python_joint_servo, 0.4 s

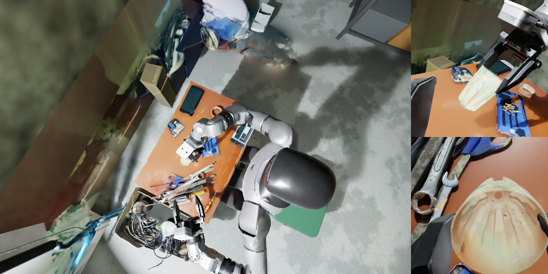R joints -62 -21 36 -10 18 80 46, 278 41 109, 9 58 -81, 97 -22 -5, 51. L joints 40 61 26 -20 -79 0 -54, 202 190 193, 65 -76 0, -72 -61 35, 77. Camera 173 94 933, 9 -19 -98, -90 -44 0
right.servo_j([-1.084, -0.371, 0.635, -0.173, 0.320, 1.405, 0.809])
right.gripper.move(0.051)
left.servo_j([0.690, 1.070, 0.448, -0.352, -1.381, -0.008, -0.939])
left.gripper.move(0.077)

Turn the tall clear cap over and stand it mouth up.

right.servo_j([-1.247, -0.281, 0.758, 0.001, 0.299, 1.510, 0.807])
right.gripper.move(0.040)
left.servo_j([0.698, 1.066, 0.452, -0.346, -1.373, -0.011, -0.939])
left.gripper.move(0.078)
